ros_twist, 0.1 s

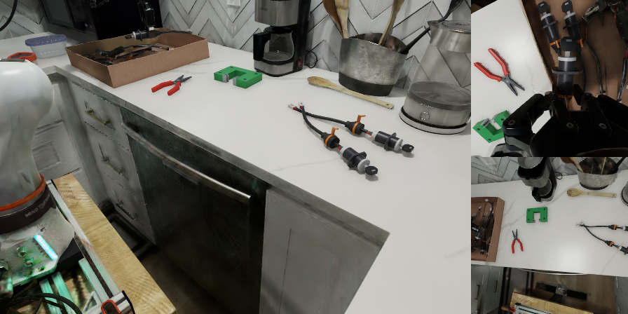R 555 431 140, 3 1 -100, 29 96 2, 31. Camera 37 -607 392, 54 61 -58, 75 -67 -2

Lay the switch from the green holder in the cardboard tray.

twist: {linear: {x: 0.015, y: 0.063, z: -0.007}, angular: {x: 0.02, y: 0.00, z: 0.73}}
gripper: {position: 0.000}
